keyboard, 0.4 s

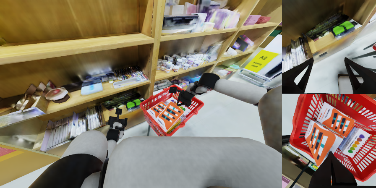R 254 462 345, -23 97 4, 43 7 90, 0. L -185 633 335, -12 64 76, 98 20 -1, 89. Base. Camera 138, 0 72 70, 100 0 0

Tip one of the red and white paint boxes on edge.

R> a40 r34 s29 i5 q14 l4
